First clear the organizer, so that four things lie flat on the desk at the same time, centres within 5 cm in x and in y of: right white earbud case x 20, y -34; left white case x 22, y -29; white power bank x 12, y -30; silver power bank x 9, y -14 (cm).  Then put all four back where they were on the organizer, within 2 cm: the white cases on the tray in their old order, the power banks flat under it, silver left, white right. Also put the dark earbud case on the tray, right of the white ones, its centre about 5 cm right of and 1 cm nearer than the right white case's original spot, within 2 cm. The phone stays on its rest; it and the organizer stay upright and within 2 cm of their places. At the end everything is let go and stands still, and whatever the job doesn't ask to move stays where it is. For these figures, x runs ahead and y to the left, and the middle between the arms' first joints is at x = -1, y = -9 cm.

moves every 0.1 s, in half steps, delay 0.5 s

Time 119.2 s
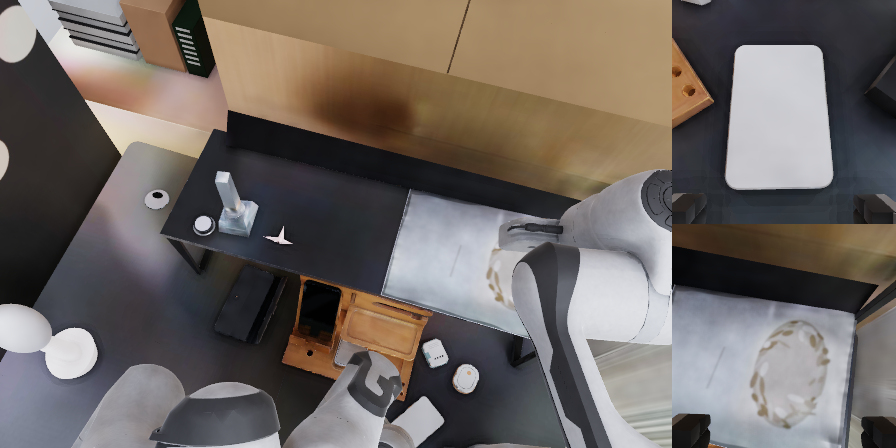C565 R588679322502597523600500491078e575633190 L536778258522596516560499420075e478636238

hold
hold
hold
hold
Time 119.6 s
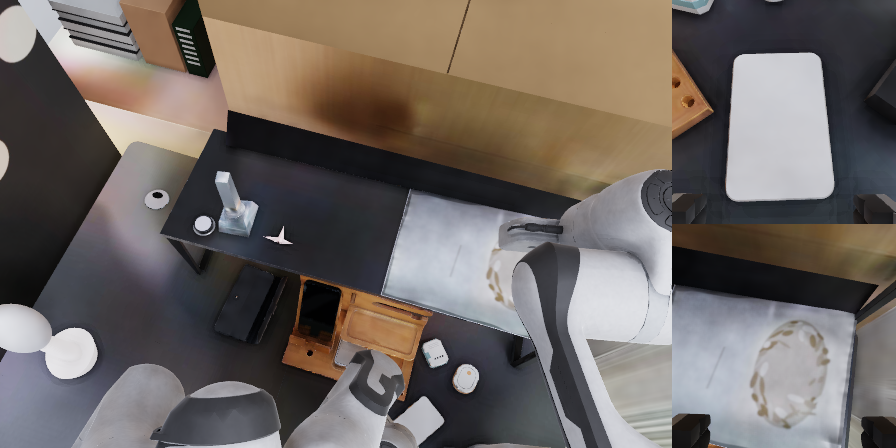C565 R588679322502597523600500491078e575633190 L538777259522596517559501419075e478636239

hold
hold
hold
L504506502500498500500
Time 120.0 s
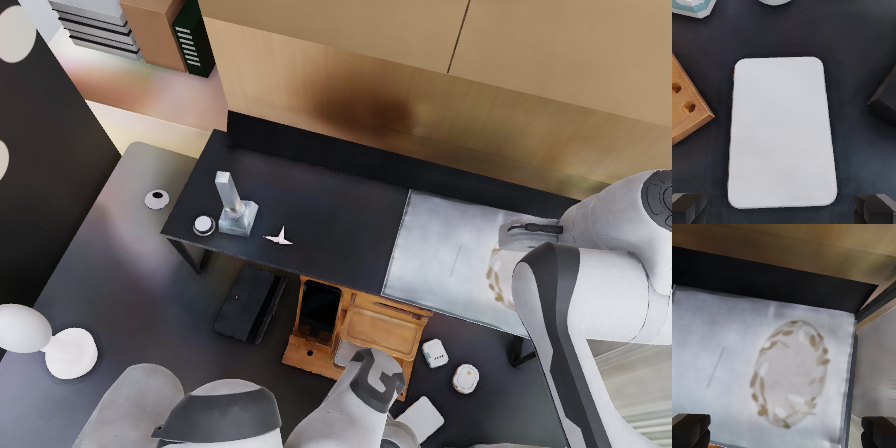C565 R588679322502597523600500491078e575633190 L538777259522596517558501419075e478636239

L507512503499496498500
L509516504499494498500
L511520502497492499500
L513522501497492499500
L512518500497492499500
L511516502499492498500
L510512501499494498500
L507508500498494497500
L506506498498494497500
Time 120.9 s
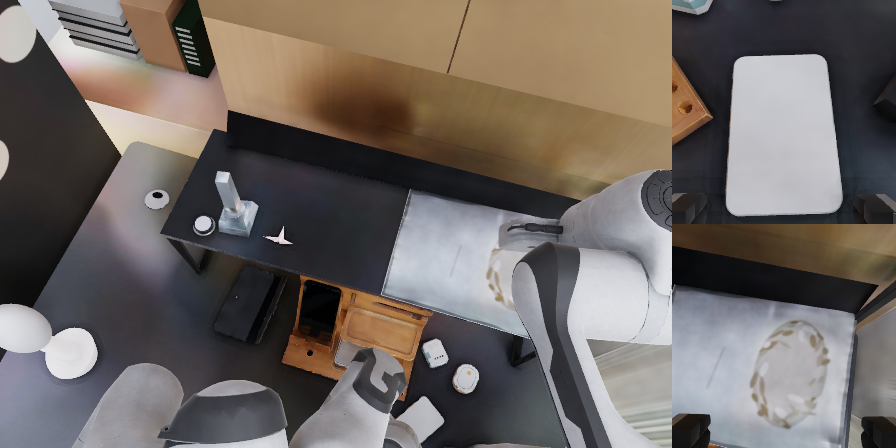C565 R588679322502597523600500491078e575633190 L539779260521596517559501419075e480637239

L505502497498494497500
L505500497498494497500
L505500497498494497500
L505500497498494497500
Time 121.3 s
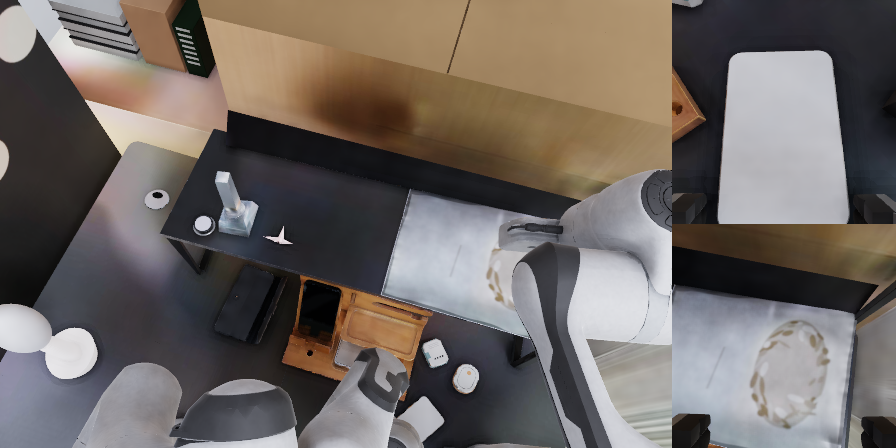C565 R588679322502597523600500491078e575633190 L539781261521596517559502419075e481639240

L505500497498496497500
L503502498
L502502496
hold
